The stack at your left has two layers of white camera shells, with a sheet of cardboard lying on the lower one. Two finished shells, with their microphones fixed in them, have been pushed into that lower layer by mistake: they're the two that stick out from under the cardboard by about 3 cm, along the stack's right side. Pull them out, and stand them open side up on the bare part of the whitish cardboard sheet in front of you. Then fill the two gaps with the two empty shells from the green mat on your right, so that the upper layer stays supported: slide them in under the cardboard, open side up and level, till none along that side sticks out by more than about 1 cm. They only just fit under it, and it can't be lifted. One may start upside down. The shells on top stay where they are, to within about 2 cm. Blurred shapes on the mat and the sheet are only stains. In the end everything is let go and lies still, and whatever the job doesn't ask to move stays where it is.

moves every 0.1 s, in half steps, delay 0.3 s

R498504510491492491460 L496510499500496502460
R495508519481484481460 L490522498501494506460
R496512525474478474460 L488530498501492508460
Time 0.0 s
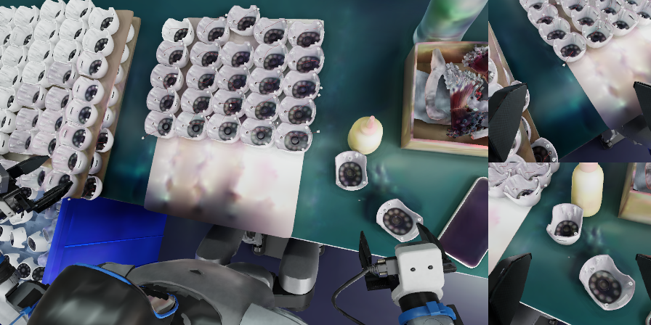C572 R525643244487559580599501515082e512638182 L373624273554558561576496436082e369617209

R496514525474478474471 L488530498502492510472e506500477
R496514527474478474483 L488530498500492510484e506496475
R498516527474480476494e541444528 L491528497501494508495
R498516527474480476500e537440533 L492526499503494508500
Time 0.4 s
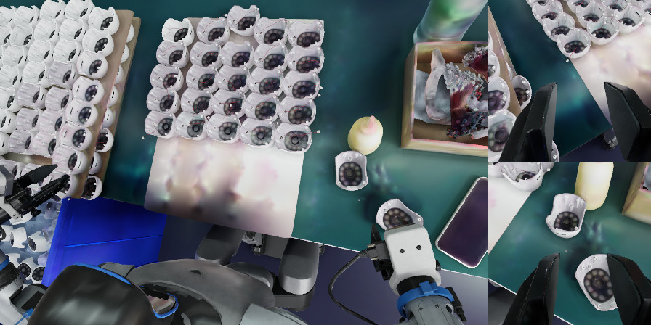C572 R524644247486569571596493526031e517633184 L371628272550559563579498439031e370619207

R492516526474478478500 L490528498501492508500
R494512527476476477500 L489530496501492508500
R496514527476476477500 L487530494501492508500
R498514527476476477500 L487530492502492510500
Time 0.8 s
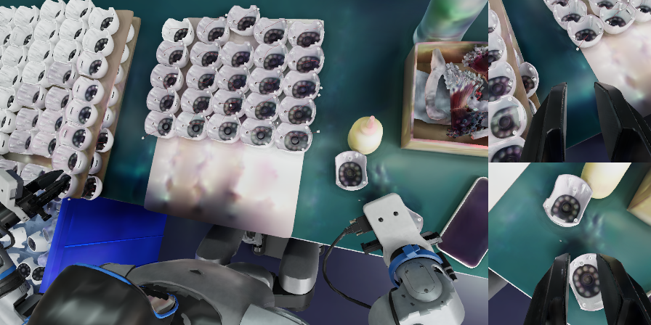C572 R523647252489582556589483542020e524623190 L369633272544561566582502443021e371620203

R498514527476476475500 L489528492500492510500
R498516525476476477500 L488528490500492510500
R499518522476474477500 L489528492499490508500
R499522522477474479500 L487528492499490508500
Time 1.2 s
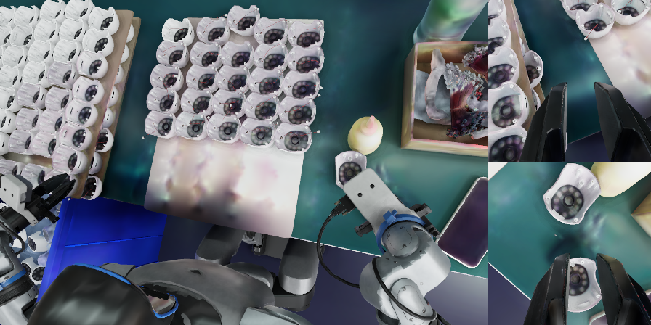C572 R522648257495591542578478559020e529614199 L366638270538561569585505448021e372623200

R501524518475474480500 L489528492500492510500
R502532514473474480500 L488526488500492510500
R510534511472472478500 L489526483501490508500
R510530515475468482500 L489524483501490506500
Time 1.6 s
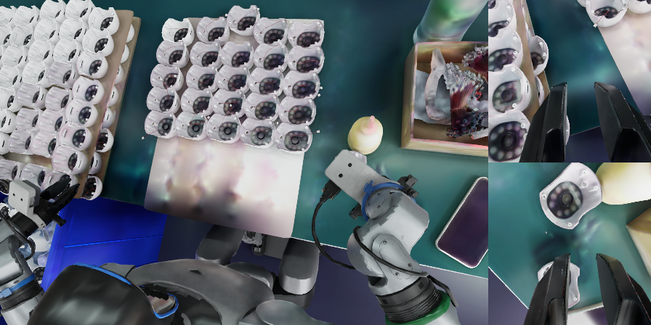C572 R520649263501595531562475574020e529605209 L364643269531563571588508454021e374625197

R511522519481466483500 L489524483499490506500
R509520521489462492500 L491522483499492508500
R507516521494460499500 L491524481499492508500
R504512516502462512500 L491524481499492508500
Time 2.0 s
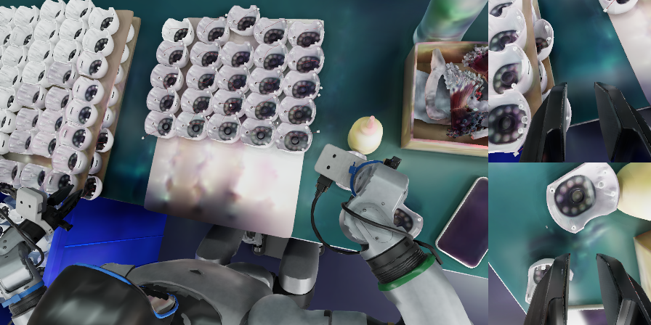C572 R520655266505599516545483588020e529606218 L362648266525563574591511460021e377628194

R502510512509466521500 L489524481499490506500
R500498512511480519500 L494516487499494506500
R497488517517484520500e501484484 L494514487499496506500
R498490512518486522500e501484484 L496514486499496506500
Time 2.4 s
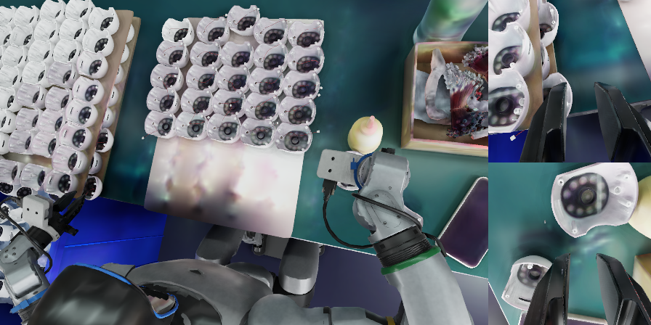C572 R520660267502599510526490596020e529608220 L361651263519563575593513465021e380630191

R499496504514486524500 L494514485497494505500
R497496507514486524500 L496512484497494505500
R500490510516486522500 L496512484497494505500
R502488512515488520500 L496514484499494504500
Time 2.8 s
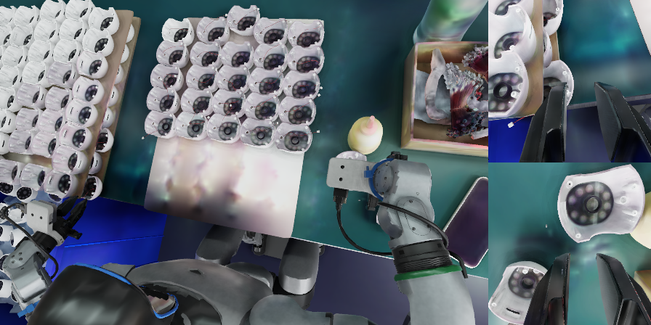C572 R521663266487598513516489598020e529607215 L359654260514563576594514470021e382632189

R500486512515490518500 L496510488499496504500
R500488512513492516500 L496510488
R498488512513492516500 L496508490499498504500
R500488512512492514500 L496508488
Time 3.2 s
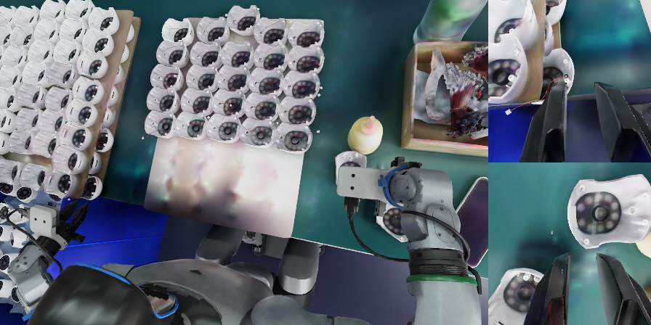C572 R521665264473595515511487599020e529608213 L358657258511564576595515474021e384633188

R500488510512492512500 L496508488499496504500
R500488510510494513500 L496508490497496505500
R500488510510494511500 L496508490497498505500
R502486512509496509500 L499504494
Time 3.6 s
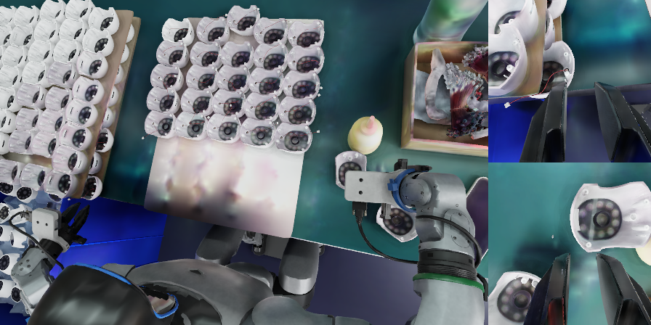C572 R520666264464592517507485599020e530610213 L358658257509563577596516476021e386633187

R502488510509496509500 L497506492499498504500
R500488510510496511500 L496506490
R500488510510496511500 L496506490
R502488510510496511500 L496506490498498502500
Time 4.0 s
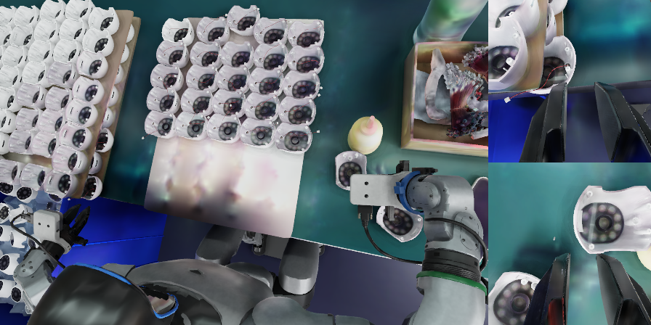C572 R520666264458589517505483598020e530612214 L357659256507564577596517478021e387634186

R502488510510496511500 L496508490
R502488510510496511500 L496508490496496503500
R502488510510496511500 L496506490
R502488510509496509500 L498506490
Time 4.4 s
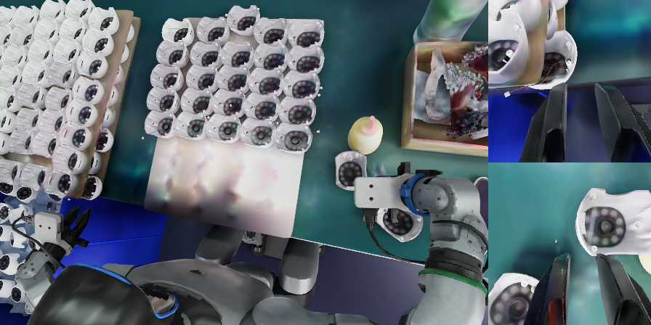C572 R520667263452586517503482598020e530614214 L357660255505564577596517479021e388634186

R504486512509498505500 L499504494
R502484512509500503500 L499502496
R502484512509500503500 L499502496
R500486512509500503500 L499500496
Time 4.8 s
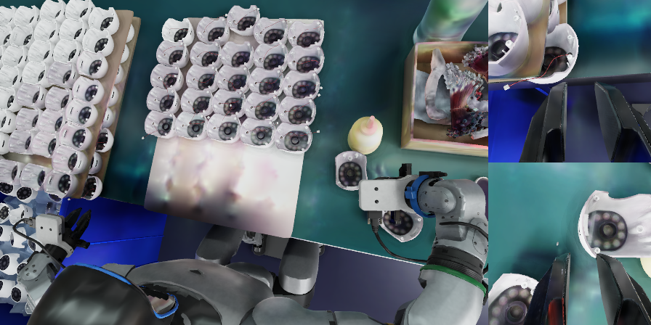C572 R520668263447583517502481598020e529617215 L356661254504564577597517481021e388634185

R500486514506500501500 L499500496
R500488510
R499492506
R500496502
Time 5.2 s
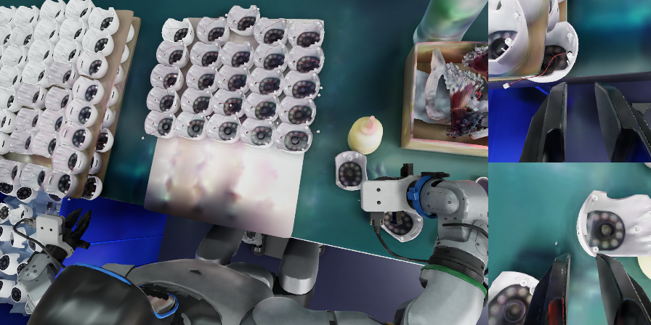C572 R520667263446582519502479598020e529617215 L356661253504564576597517481021e388634185

hold
hold
hold
hold
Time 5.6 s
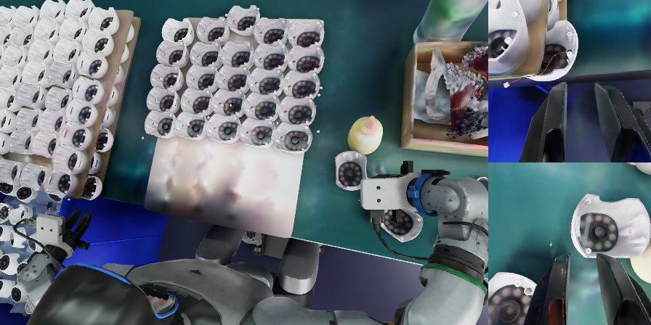C572 R520666264446582520502478597020e529617215 L356661253504565576596518480021e388634185

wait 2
R496502499 L501502508
R491504497502500500500 L503506518
R487508496 L502510526
R485508494 L502510526
R481512493502500500500 L502510526
R478516491 L502512524
R483512495 L502508516
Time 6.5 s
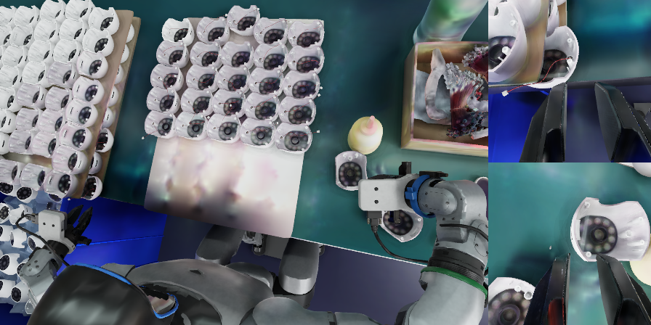C572 R519666264446581521502476597020e529616214 L357662256504565576596518480021e387635187

R485512496502498500500 L500510516
R487514496 L501510520
R487518494 L501512522
R491512495 L500510512
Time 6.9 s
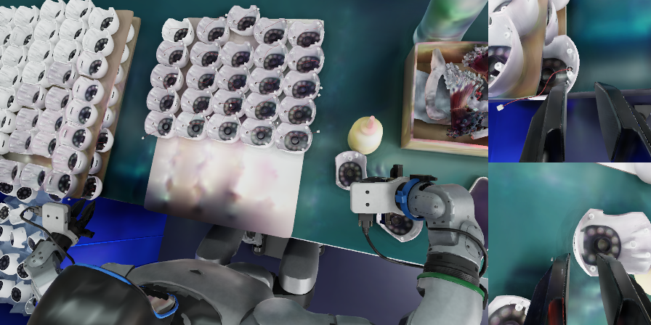C572 R516667263446581523503475597020e530616213 L357663260504565576596518480021e386636189

R491514497 L500510512
R491516497 L500508514
R490516500 L501508518
R490516500 L500508516
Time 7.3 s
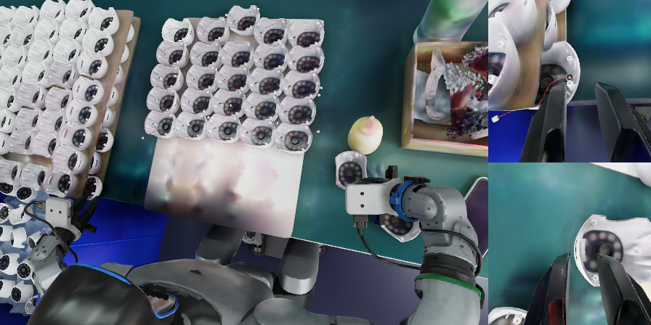C572 R514669263446581524503473596020e530616212 L357665262504565576596518480021e385637191

R490514498 L500508512
R492512499 L500508510
R494510499 L500508510
R494510499 L500508512
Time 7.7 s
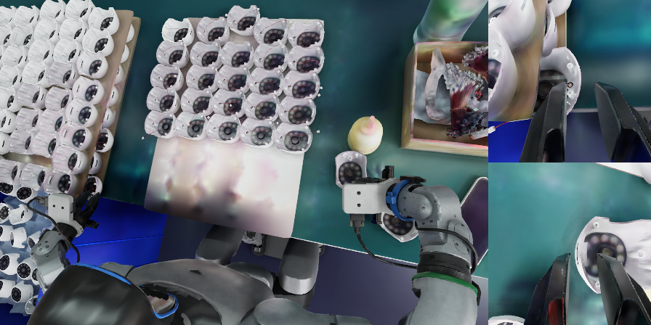C572 R513671264446581524503474596020e529617212 L358666265504565576596518480021e384638193

R494508499 L500506512
R496508499 L500506510
R494508499 L500506510
R494508499 L499504508
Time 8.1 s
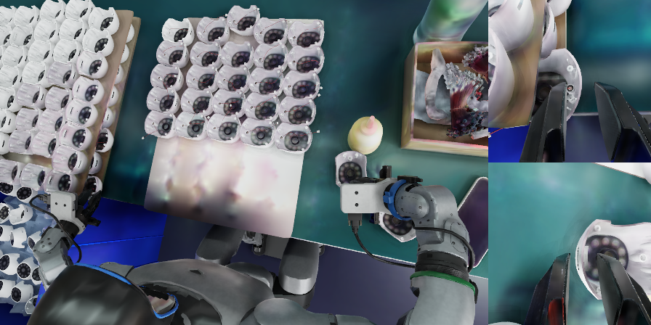C572 R512671264446581523503474597020e529617213 L358667266503565576596518480021e383639194

R494508499 L502504510
R494508499 L502504510
R494508499 L500504512
R494508499 L500506510
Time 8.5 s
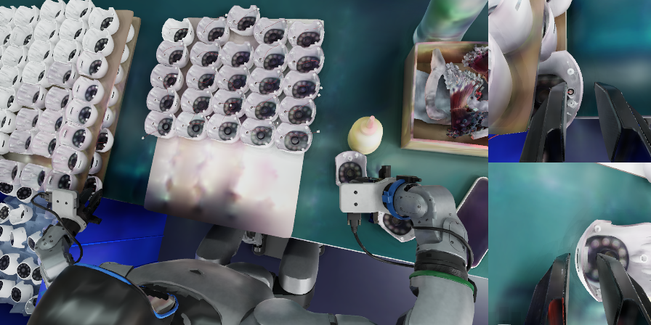C572 R512672264446581523503474597020e529617213 L357668267503565576596518480021e383639195

R494508499 L500506510
R494508499 L502506510
R494508499 L502504512
R494508499 L502502510
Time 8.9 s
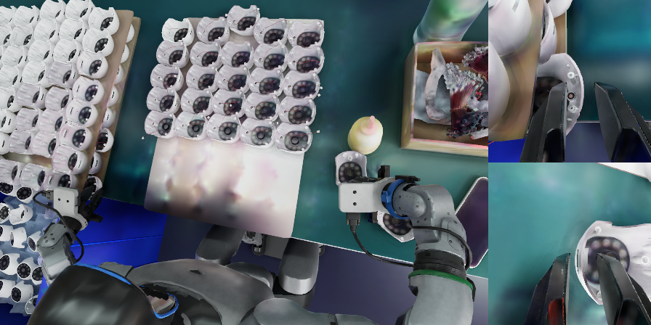C572 R512672264446581523503474597020e529618213 L357669268503565576596518480021e383640195

R493506497 L499500508
R493506497 L499500506
R495506497 L501498506
R497506496 L503498506
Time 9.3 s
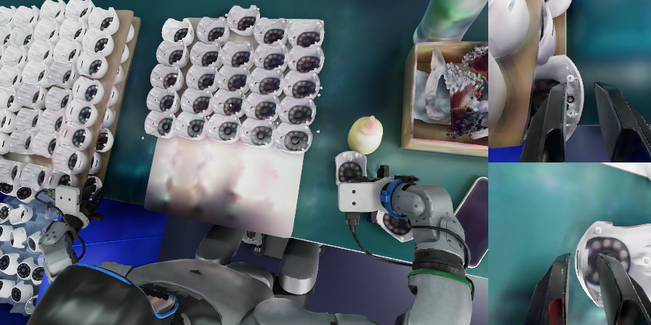C572 R511673264446581524503474597020e529618213 L358670269503565576596518480021e383640196

R497504496 L503498506
L501498504
hold
hold
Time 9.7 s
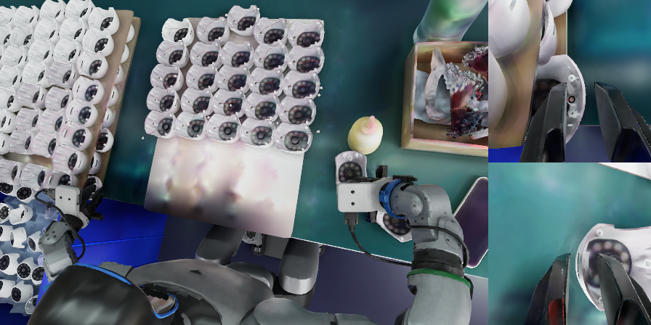C572 R511673264446581523503474597020e529618213 L357670269503565576596518481021e383640196

hold
R498502498500500502480 L500498502500498502480
R496504499500500502480 L502498502500498500480
R498502498500500500492 L504498501500500500492
R500502498500500500495 L502500500500500498494
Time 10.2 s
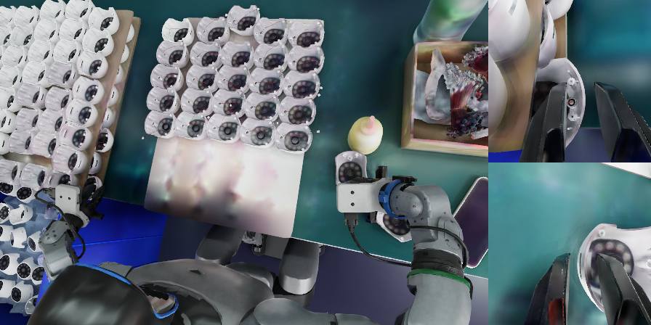C572 R511674264446581523502474597020e529618213 L358670270503565576596518480021e382640197

R500490498500500500495 L512500498502500500494
R502478498500500500495 L520500497502500500494
R494470499498502502495 L528500496
R486466504497504507495 L530500495
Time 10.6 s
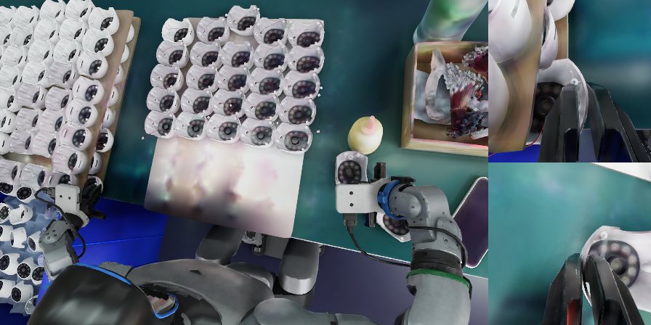C572 R510674264445580523502474596006e529618213 L358669270502565576596519481007e383641196

R478474503496506511495 L532500495
R472478504494508513495 L531502493
R476484504496506511495 L531502493
R480488503495506509495 L531502493
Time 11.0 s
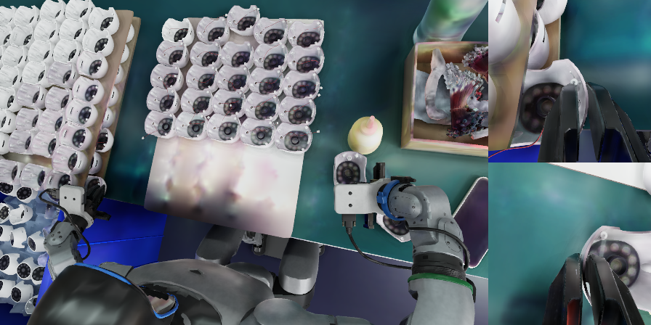C572 R509670263444580522503476597006e530616212 L361669269501564576596520482007e384641195

R484490504497506509495 L532502495
R484492504497506509495 L532502495
R486492504497506507495 L532502495
R484492502497504507495 L529504491
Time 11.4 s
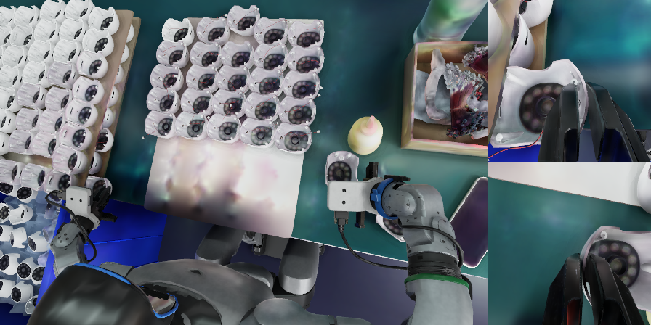C572 R505668263440577521507479598006e530615212 L365669268501564576596520482007e386641193

R484492500497504509495 L527494494498502498494
R484492502497504509495 L524482496
R490494502499504506495 L516484498
R488496502497504505495 L514482498500502498494
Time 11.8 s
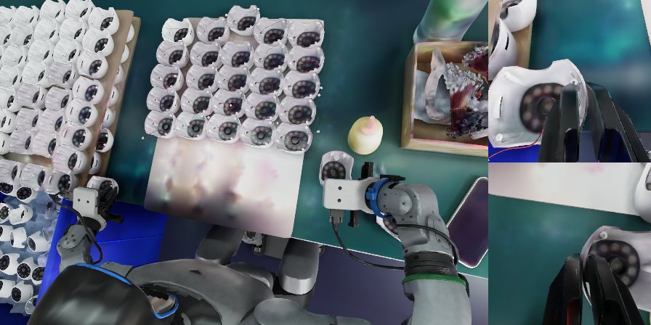C572 R502667263437575521510482598006e530615212 L370669268502564576596520481007e388642192

R486494502497504507495 L516478498500504498494
R490496504497504505495 L514484498
R488494504499504506495 L516482498
R486494502499504506495 L517480495499502496494
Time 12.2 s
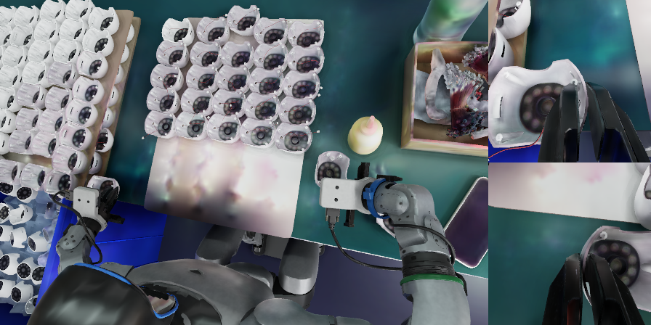C572 R500667263435573521512483598006e530615212 L373666268503565576596520479007e388641191

R488494502 L514484496
R488496502499504504495 L513492506497518496494e480476501
R486496502497504505495 L516500514497534496494e469470507
R484496502497504507495 L515508520497544494494
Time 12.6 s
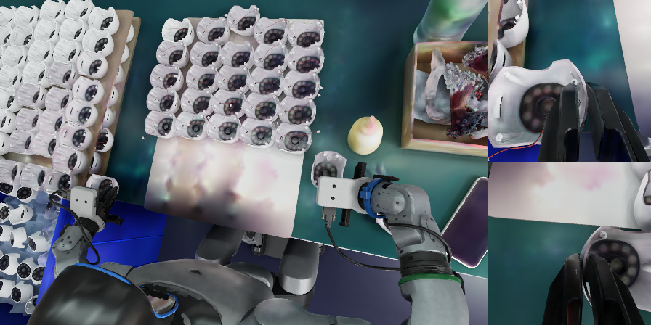C572 R498667263434572521515485598006e530615212 L375662268505565576596519478007e387641191

R484494502497504507495 L511516521499544492494
R482494503497506507495 L511520519499544496494
R480494503497506505495 L513520516499544496494
R480496503499506504495 L518516511498536498494
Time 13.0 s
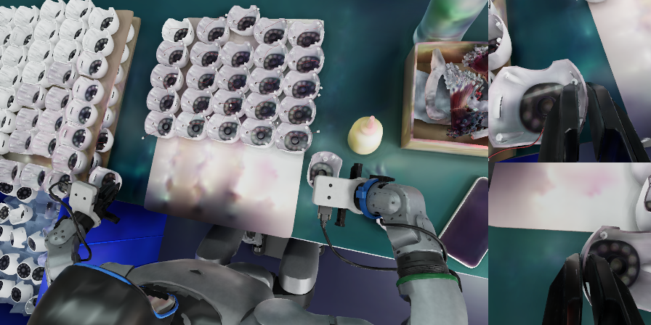C572 R495666263432570521517487598006e530615212 L378662271522566572589517458007e381636194

R482496503 L519512507498528498494
R484496502498504502495 L523508505500522498494
R484496500496506503495 L523506505500522498494
R484496502498506502495 L525504504500520500494
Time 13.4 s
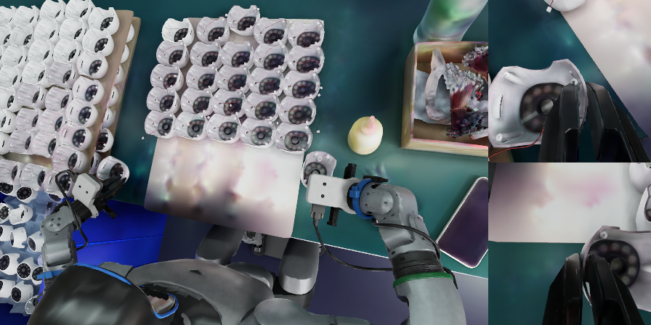C572 R492666264431569522520489597006e530616212 L381664274540566564576515437007e377635199

R482496503498506502495 L525502502500518500494
R484498502 L527502502502516498494
R484496502498506500495 L527500502502516498494
R482496503 L527500502502514498494
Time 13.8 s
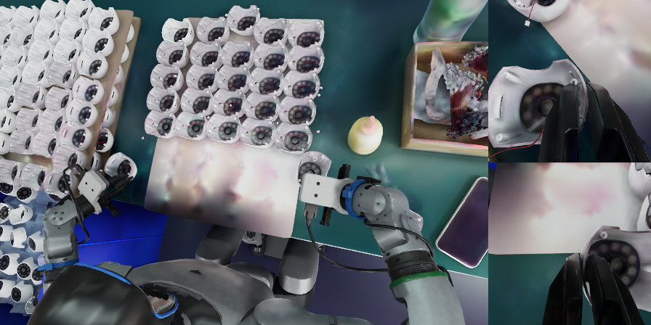C572 R489666264431568523523490597006e530615212 L385665275548566558567515427007e376635202

R482498503500506498495 L527500502500514500494
R484498502500506498495 L531498501500516500494
R482498501500506498495e500508498 L535496501502516500494
R488498502e500508498 L526498500502510498494
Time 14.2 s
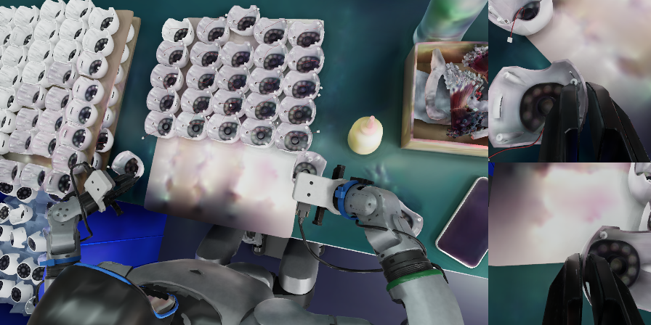C572 R487666264431568525526491596006e530615212 L389665275553565554561515422007e375635203

R489496506 L529496502502510500494
R489498506501504496495 L531496501502512500494
R490498504 L525496502502510500494
R488498502501504496495 L526498500502510498494
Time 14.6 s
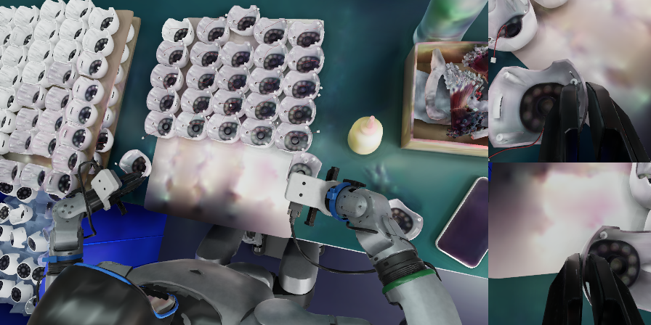C572 R484666264433569527529492595006e530616212 L395665275558565549554515417007e375635205

R486498504 L531498501502512500494
R486498502 L526498500502510500494
R488500502500504498495 L526496500500508500494
R484500500499506496495 L528496500500508498494
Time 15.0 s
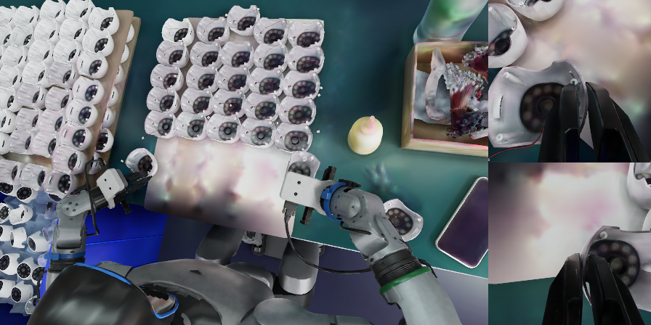C572 R483666265435570528531491595006e530616212 L398665275560565546549515414007e375635206

R480500501501506494495 L535494501502510498494
R480502501501506494495 L535496501502512498494
R482504501501506494495 L535496501502512500494
R484504500499506494495 L534496499502512500494
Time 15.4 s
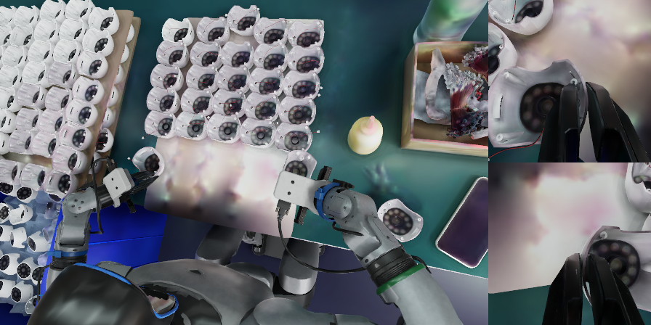C572 R481666265437572531533489594006e529617213 L403664275563566542543516411007e374635208

R484502500499506492495 L536496498500510500494
R482502501501506492495 L536496498500510498494
R482504499501506492495 L534498499500510498494
R484506499501506492495 L532500497502510498494
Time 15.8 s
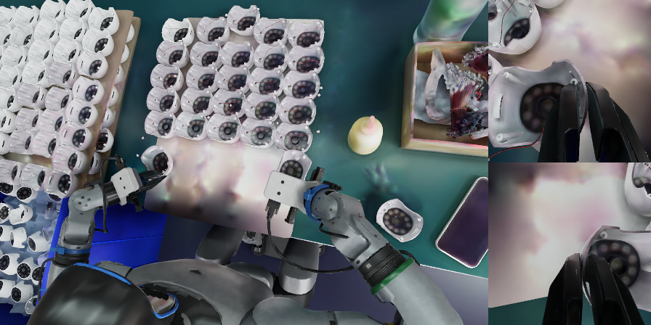C572 R478666266442574534537487592006e529618215 L410664275566565538536517408007e373635210

R486506500500506490495 L532500499502510500494
R486504500500504490495 L532500499502510500494
R484504499499504492495 L530502499500510500494
R486504498499506492495 L528502498500510498494
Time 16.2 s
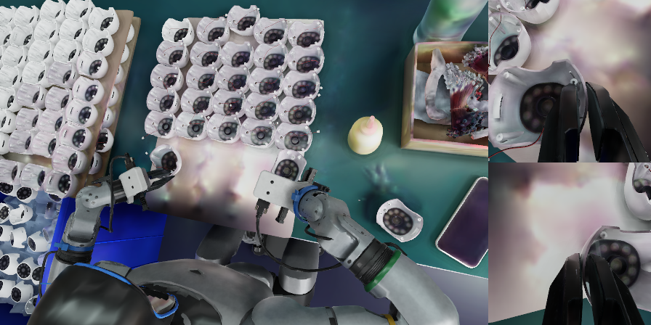C572 R475667266447576537540484590006e528620218 L415663274568565534530517406007e373636213

R490504498499504494495 L522502499500506498494
R490506498501504492495 L520502499500506500494
R486504502503506491495 L518500499
R482504501500506490495 L518500499502506500494
